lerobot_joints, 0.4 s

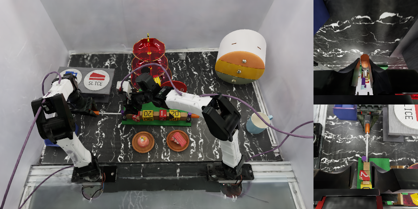R joints 52 114 84 -4 -32 -19, 274 164 133, 3 88 -48, 100 -4 0, 40. L joints 17 103 70 -60 5 -71, 294 339 48, -2 -9 -100, 100 -6 -2, 20. Camera -189 3 940, 51 1 -86, -1 -100 -2
{"right_j1.pos": 52.2, "right_j2.pos": 113.8, "right_j3.pos": 84.2, "right_j4.pos": -4.1, "right_j5.pos": -31.7, "right_j6.pos": -19.0, "right_grip.pos": 42, "left_j1.pos": 16.6, "left_j2.pos": 102.9, "left_j3.pos": 69.5, "left_j4.pos": -59.6, "left_j5.pos": 5.0, "left_j6.pos": -70.8, "left_grip.pos": 21}

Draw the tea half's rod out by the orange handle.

{"right_j1.pos": 52.1, "right_j2.pos": 112.4, "right_j3.pos": 82.9, "right_j4.pos": -4.0, "right_j5.pos": -30.7, "right_j6.pos": -18.2, "right_grip.pos": 42, "left_j1.pos": 17.0, "left_j2.pos": 103.0, "left_j3.pos": 69.5, "left_j4.pos": -59.7, "left_j5.pos": 5.0, "left_j6.pos": -70.7, "left_grip.pos": 14}
